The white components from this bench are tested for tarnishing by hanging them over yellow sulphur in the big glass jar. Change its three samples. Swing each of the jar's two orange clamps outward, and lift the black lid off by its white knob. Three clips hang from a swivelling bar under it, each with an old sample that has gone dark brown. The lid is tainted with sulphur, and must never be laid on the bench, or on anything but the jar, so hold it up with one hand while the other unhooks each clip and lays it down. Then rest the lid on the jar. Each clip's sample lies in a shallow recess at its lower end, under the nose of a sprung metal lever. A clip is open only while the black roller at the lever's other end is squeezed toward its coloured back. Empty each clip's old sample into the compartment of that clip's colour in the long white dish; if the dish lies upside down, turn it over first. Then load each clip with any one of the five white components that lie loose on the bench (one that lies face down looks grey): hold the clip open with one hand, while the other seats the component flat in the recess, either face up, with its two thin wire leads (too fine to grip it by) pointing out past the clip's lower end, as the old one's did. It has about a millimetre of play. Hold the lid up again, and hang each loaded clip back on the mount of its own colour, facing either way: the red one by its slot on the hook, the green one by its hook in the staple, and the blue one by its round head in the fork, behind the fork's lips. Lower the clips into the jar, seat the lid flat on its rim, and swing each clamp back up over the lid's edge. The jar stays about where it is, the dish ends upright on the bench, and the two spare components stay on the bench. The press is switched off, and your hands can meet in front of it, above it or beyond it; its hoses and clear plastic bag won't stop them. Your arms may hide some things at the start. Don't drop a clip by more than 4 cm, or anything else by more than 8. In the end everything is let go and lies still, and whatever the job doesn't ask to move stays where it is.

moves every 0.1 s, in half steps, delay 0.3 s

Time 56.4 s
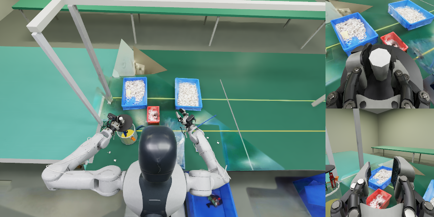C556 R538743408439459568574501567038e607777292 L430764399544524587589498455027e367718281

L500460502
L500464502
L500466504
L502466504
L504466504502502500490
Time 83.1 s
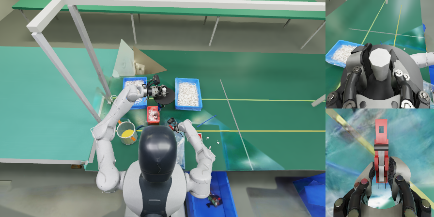C556 R540844413470591528571502570024e587773323 L517704421594522526527498404027e415721346

R498512498
R498514498
R498516498
R496516498
R496508498
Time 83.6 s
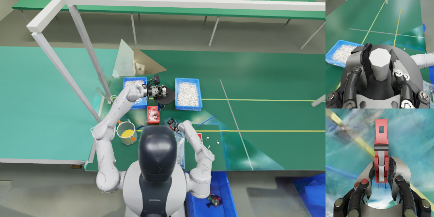C556 R540848413470591528571502570024e586773323 L517704421594522526527498404027e415721346

R496504498
R498504496498500498515
R498504496498500498515
R498504498500500498513
R498500500
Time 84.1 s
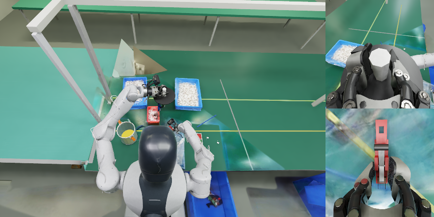C556 R540849413470591528571502570024e585773323 L517704421594522526527498404027e415721346

hold
hold
hold
hold
hold
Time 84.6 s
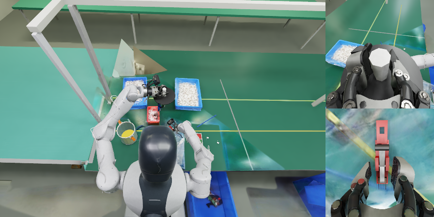C556 R539850413471591528572502570037e586773322 L517704421594522526527498404027e415721346

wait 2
R498456498502500502500
R496412498504500504500
R494394503515500515500
R494402501526502522500
R495414492528502526500
R495416488528502526500
R495414490528502526500
R493414491528502526500e531510443
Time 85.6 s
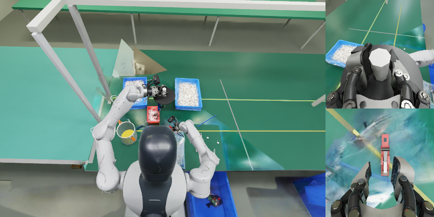C556 R536829412461584539572501570037e595773316 L517704421594522526527498404027e415721346

R495416490528502526500e523512446
R493416489528502526500
R493416489526502526500
R491414491526502526500
R491414491528502526500
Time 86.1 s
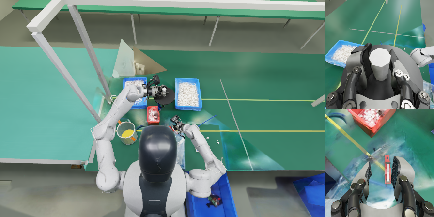C556 R533807411444559558572500569037e604775303 L517704421594522526527498404027e415721346

R491416489528502526500
R491418489528502526500
R491416491528502526500
R491414491528502526500
R489414491528502526500e478524478
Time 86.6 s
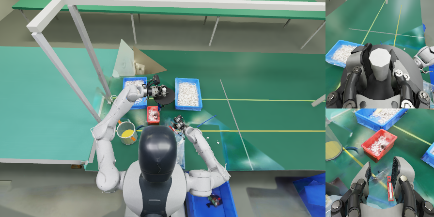C556 R530784408435528570573500568037e607776294 L517704421594522526527498404027e415721346

R489414491526502526500e470528483
R487412491527502528500
R487410489529500528500
R487412489529500528500
R486416495528502526500
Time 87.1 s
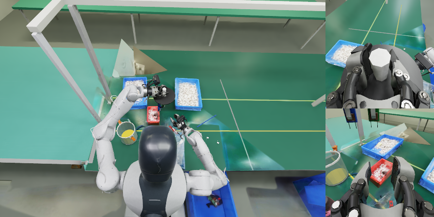C556 R527762406433495574574500567037e603781289 L517704421594522526527498404027e415721346

R482418500526502524500
R477450514515500515500
R476478524507500507500
R480492524e468510527
R484492520
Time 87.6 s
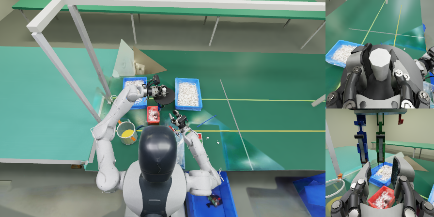C556 R524742404438465570575500566037e596785290 L517704421594522526527498404027e415721346

R487492517
R489494513
R489494511
R489496511
R491494513
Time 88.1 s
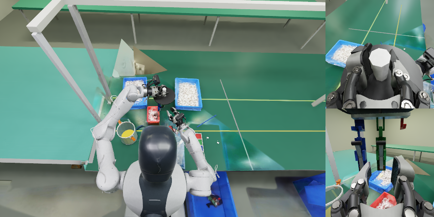C556 R519741409439462570575501566037e590787296 L517704421594522526527498404027e415721346

R493496511502500502500
R497496506
R498496502
R500494502
R500496502
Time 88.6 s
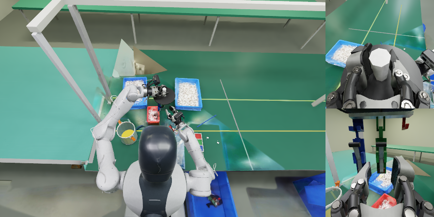C556 R517741412439461570575501566037e588787298 L517704421594522526527498404027e415721346

hold
R500496500
R500496500
R500496500
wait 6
R489498509
R481498518
R482498520
R486500519
R489500515
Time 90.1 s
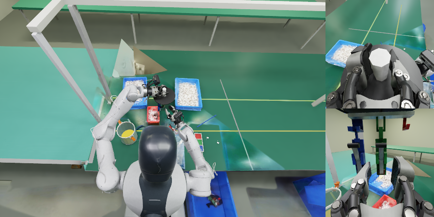C556 R516740413439461569575501566037e587787300 L517704421594522526527498404027e415721346

R489498511
R491498511
R491500511
R491500511
R493500509
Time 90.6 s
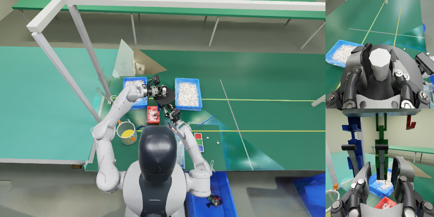C556 R512740417439461569575501566037e583787304 L517704421594522526527498404027e415721346

R498498504
hold
hold
hold
R502500500502500500463
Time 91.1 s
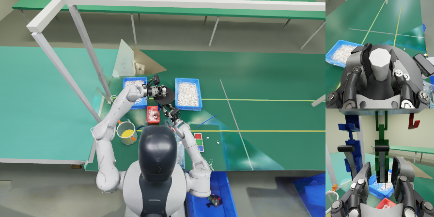C556 R511740418439461569575501566037e582787305 L517704421594522526527498404027e415721346

R502500500502500500463
R500502502500500500476
R500502502500500500477
R500502500500500500477
R500502500500500500477
hold
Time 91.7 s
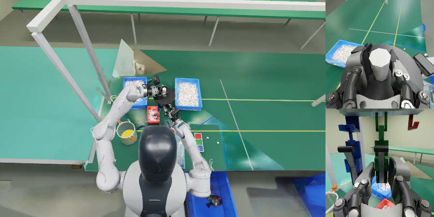C556 R511740418439460569575500566024e582787306 L517704421594522526527498404027e415721346

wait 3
R500496498
R500490498498498498490
R500486498498498496490
R504482500498498496490
R504486500
R502490500
hold
hold
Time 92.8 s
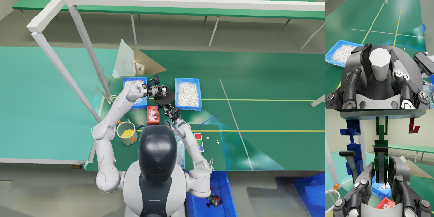C556 R511738418438463569574501567024e583786306 L517704421594522526527498404027e415721346

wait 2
R506498495
R509498491500502498490
R511500489
R511502489
R511504489
R511504489
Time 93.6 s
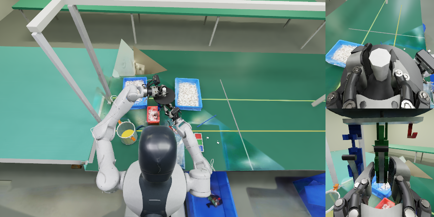C556 R512736417438463569574500567024e584786306 L517704421594522526527498404027e415721346

R511504489
R511504489
R507504493
R507506493
R509504491
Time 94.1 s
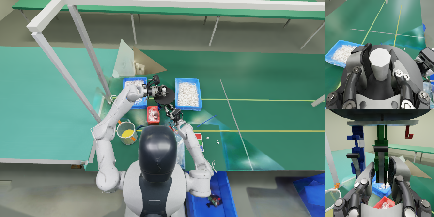C556 R514736414438463569574499567024e586786303 L517704421594522526527498404027e415721346

R507504493
R504504498
R500504500
R500504500
hold
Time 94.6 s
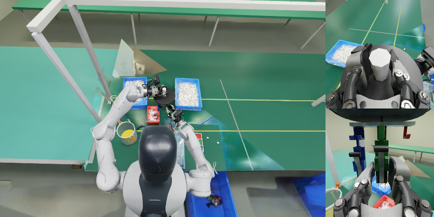C556 R516736413438463569574499567024e588786301 L517704421594522526527498404027e415721346

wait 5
R519518482498500498490
R535536465498500496490
R541544460496500496490
R536556481487500489490
R532566497480500482490
R524550504484500483490
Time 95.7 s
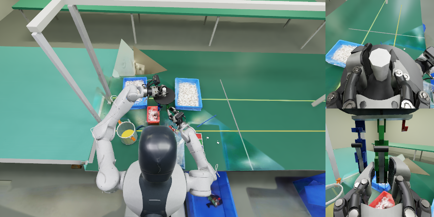C556 R520741409437465569574499567024e591786296 L517704421594522526527498404027e415721346

R523550506484500483490
R525560508478498480490
R523552508482500483490
R525550508484500481490e514490499
R527560510478500480490
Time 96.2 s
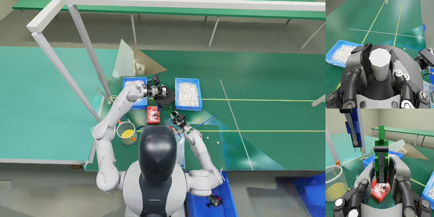C556 R526755408433485573574500568024e599783291 L517704421594522526527498404027e415721346

R525548510482500483490
R523546510484500483490
R525558510480500480490
R523550508482500483490
R523548508484498483490
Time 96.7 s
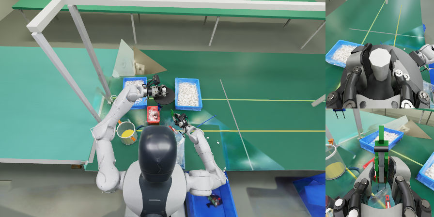C556 R532770410432508573573500568024e603780291 L517704421594522526527498404027e415721346

R525558510480498480490
R523548510482500483490
R521544510482500483490
R523558510480498480490
R521546510485500485490
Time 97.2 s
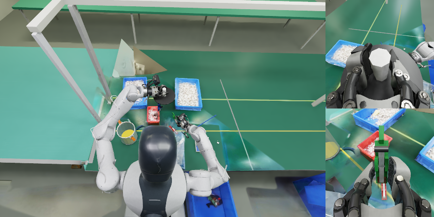C556 R538785412435532569573500569024e606777294 L517704421594522526527498404027e415721346

R521546510483500485490
R525558510478498480490
R519546510484498483490
R517544511485500485490e482502528
R521558510480500482490e477502532
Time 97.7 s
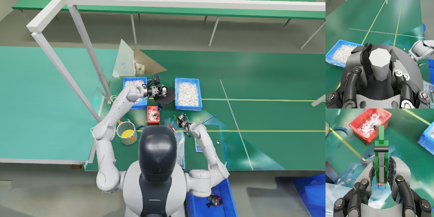C556 R543799413441553561572500569024e606775300 L517704421594522526527498404027e415721346

R515546511483500485490
R517544511482498483490
R521554512480498480490
R517546513485500485490
R515546511485500485490
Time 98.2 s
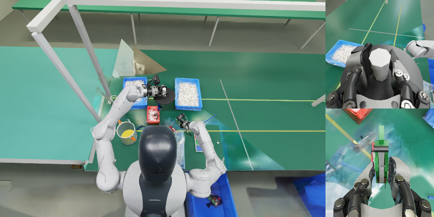C556 R549813415450571550572501570024e603774307 L517704421594522526527498404027e415721346

R521558510480498480490
R515548511482498483490
R513544513483500485490
R517554511482500483490
R513548509485498485490
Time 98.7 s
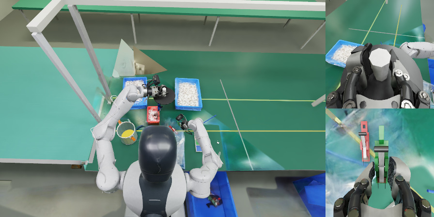C556 R555828416463585536571501570024e597772316 L517704421594522526527498404027e415721346

R503542506491498493490
R499536506
R498536502
R498528502
R498522502
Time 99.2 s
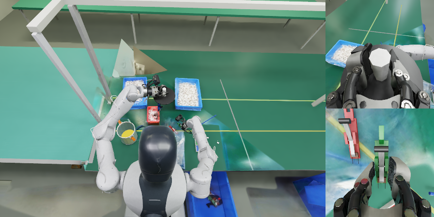C556 R559840417472592526571502570024e590770324 L517704421594522526527498404027e415721346

R496516504
R496512504500500498490
R496506504
R496506504
R496508504
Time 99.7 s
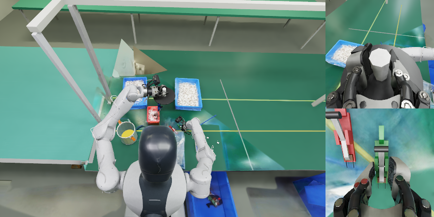C556 R559847417472593525571502570024e588770325 L517704421594522526527498404027e415721346

R496512502
R496508502
R496502502
hold
R498502502500500500515
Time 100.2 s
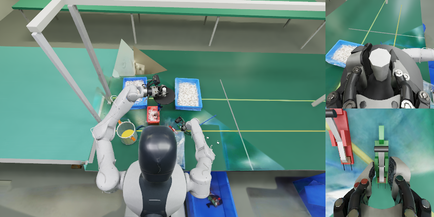C556 R559849418473593525571502570024e586770325 L517704421594522526527498404027e415721346

R498502502500500500515
R498500500500500500513
R496498500
R496498502
hold
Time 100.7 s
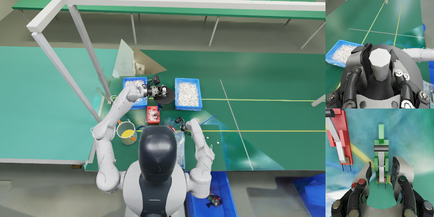C556 R559850418473593525571502570036e586770326 L517704421594522526527498404027e415721346

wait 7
R496454498502500502500
R492410499504500504500
R482394496517500515500
R475406486526500522500
R472420474528500526500
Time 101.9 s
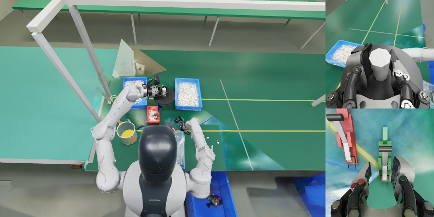C556 R557844417472593525571503570037e588771324 L517704421594522526527498404027e415721346

R470420475528502526500
R470418475528502526500
R467418473528502526500
R467418473528502524500e518520436
R465420473528502524500e509522439
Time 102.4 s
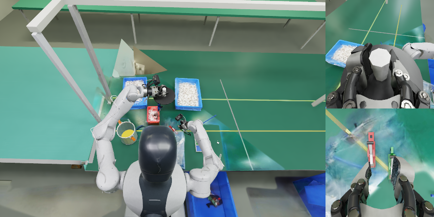C556 R549820415454576546572501570037e600774310 L517704421594522526527498404027e415721346

R464418475529502528500
R464420475528500526500
R466420475528502526500
R466418475528502526500
R464420475528502526500
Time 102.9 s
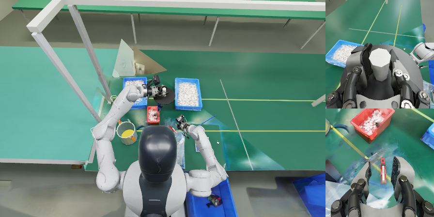C556 R539797409440549563573500569037e604778296 L517704421594522526527498404027e415721346

R462418475528502526500
R460418473527500528500
R460416475529500528500
R462416477528502526500e456530478
R462416475527502528500e450532480
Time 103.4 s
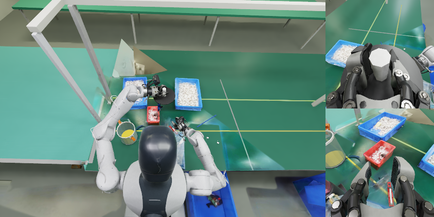C556 R530775404434516573574499567037e602782286 L517704421594522526527498404027e415721346

R462412475529502530500
R462414477529502528500
R456420480526500526500
R455422486526500526500
R460450505516500517500
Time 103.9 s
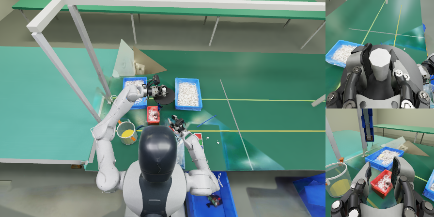C556 R521753398435481574575500566037e592789282 L517704421594522526527498404027e415721346

R470482519505500506500
R478494522
R482496520
R485496515502500502500
R487496513
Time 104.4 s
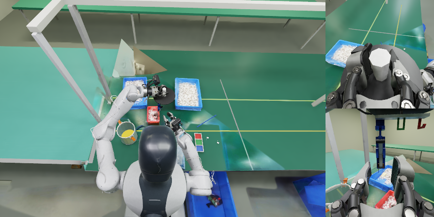C556 R512741398440462570576501565037e583792286 L517704421594522526527498404027e415721346

R489496511
R491496511
R491496509
R489496509
R493498507
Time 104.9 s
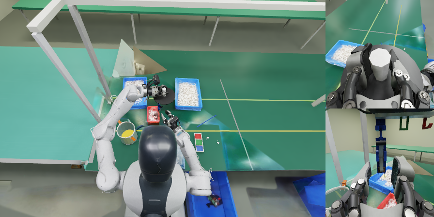C556 R509741402440461570576501565037e580792290 L517704421594522526527498404027e415721346

hold
hold
hold
hold
R491498509
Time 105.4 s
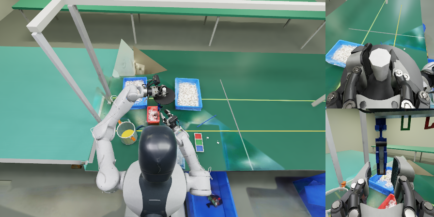C556 R508740403440461570576501565037e578792292 L517704421594522526527498404027e415721346

R484498520
R482498522502500502500
R485498517
R487500513
R489498511
R491498511
R491498511
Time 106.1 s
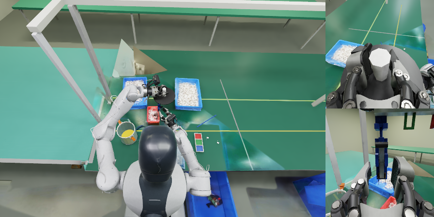C556 R504741407440460570576501565037e575792296 L517704421594522526527498404027e415721346

R491498511
R495498507
R498498504
hold
hold
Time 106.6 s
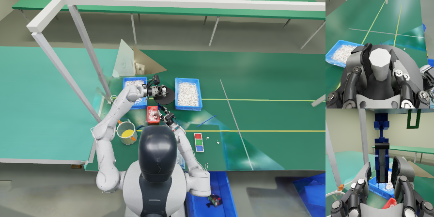C556 R502740410440460570576501565037e573792298 L517704421594522526527498404027e415721346

hold
R500498498500500500463
R500498498500500500463
R500500500500500500476
R500502500500500500477
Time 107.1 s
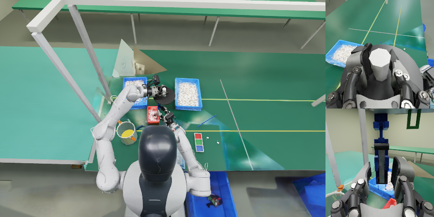C556 R502740410440460570576501565031e573792299 L517704421594522526527498404027e415721346

R500500500500500500477
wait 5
R500496500
R502490500
R502486500
R502484500500502500490
R502490500
R502494498
hold
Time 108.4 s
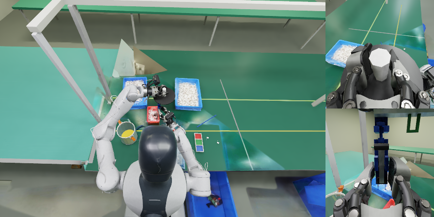C556 R502739410440460570576501565024e573792299 L517704421594522526527498404027e415721346

hold
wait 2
R506504497
R510506495
R508506497
R504504500
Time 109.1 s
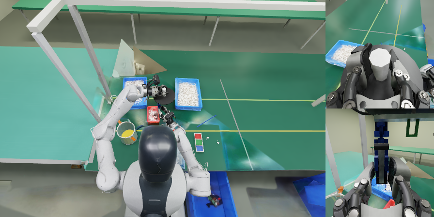C556 R502737410441460570576501565024e573792299 L517704421594522526527498404027e415721346

hold
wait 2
R506502495
R511500489
R511500487
R511500489
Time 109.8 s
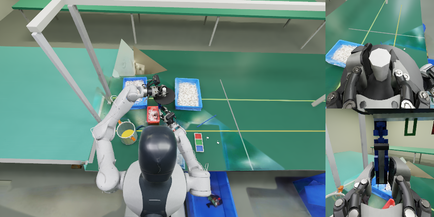C556 R503738409441460570576501565024e574792298 L517704421594522526527498404027e415721346

R507502493
R507502491
R507502489
R505502492
R504502498
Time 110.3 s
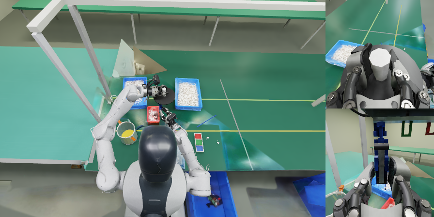C556 R505738407441460570576501565024e575792296 L517704421594522526527498404027e415721346

hold
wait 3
L494498503502498500490e494496499
L477496510502488502490e473484490
L450494522502476504490e446468477
L424498527502466504490e424458462
